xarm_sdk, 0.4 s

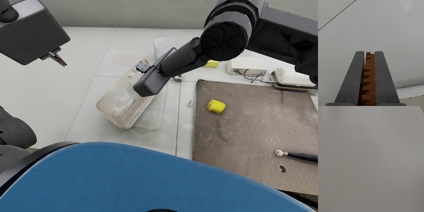R 368 150 164, 22 61 -76, 94 -35 0, 58. L 339 415 235, 13 23 -96, 86 -50 0, 0. Base. Head 14 66. Camera 147 17 486, 39 15 -91, 24 -97 -6
right.set_servo_cartesian([367.6, 149.8, 164.2, -179.8, -40.4, 69.4])
right.set_gripper_position(727)
left.set_servo_cartesian([339.2, 415.2, 235.1, -179.8, -15.2, 59.7])
left.set_gripper_position(0)
base.move(0.0, 0.0, 0.0)
head.move(14.5, 66.0)

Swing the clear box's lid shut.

right.set_gripper_position(660)
left.set_servo_cartesian([339.2, 415.2, 235.2, -179.8, -15.1, 59.7])
base.move(-6.2, 18.1, 1.9)
head.move(14.5, 65.9)
